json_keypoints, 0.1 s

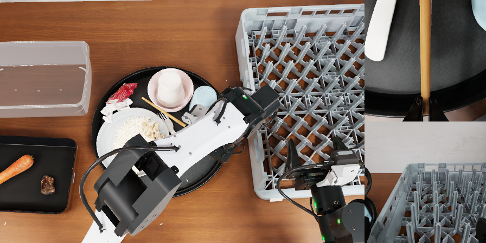R 245 -235 182, 100 7 -6, 7 -100 -3, 94. L 283 -47 57, 8 12 -99, 81 -58 -1, 6. Camera 24 43 888, 36 -1 -93, -2 -100 0
{"right": {"points": [125.9, -244.0, 189.6, 241.3, -178.5, 184.3, 249.5, -291.7, 180.4]}, "left": {"points": [273.5, -61.5, 176.0, 293.7, -54.6, 57.2, 272.5, -39.3, 57.4]}}

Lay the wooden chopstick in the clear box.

{"right": {"points": [125.9, -244.0, 189.6, 241.3, -178.5, 184.5, 249.5, -291.7, 180.6]}, "left": {"points": [275.8, -63.8, 224.7, 294.3, -58.2, 105.9, 276.5, -49.2, 105.2]}}
